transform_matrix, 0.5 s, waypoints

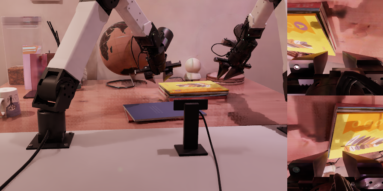R 505 -267 71, 51 33 -79, -26 94 23, 31. L 474 -10 68, 68 -17 -71, 6 98 -17, 30. Camera -699 153 296, 97 -8 -24, -9 -100 0
right matrix: -0.819 -0.261 0.511 0.505 -0.090 0.938 0.335 -0.267 -0.567 0.228 -0.792 0.071; gripper: 0.031
left matrix: -0.727 0.059 0.684 0.474 -0.077 0.983 -0.166 -0.010 -0.683 -0.173 -0.710 0.068; gripper: 0.030

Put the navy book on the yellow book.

right matrix: -0.738 -0.304 0.603 0.349 -0.123 0.939 0.322 -0.157 -0.663 0.164 -0.730 0.087; gripper: 0.030
left matrix: -0.701 -0.008 0.713 0.312 -0.110 0.989 -0.098 0.084 -0.704 -0.147 -0.694 0.084; gripper: 0.029
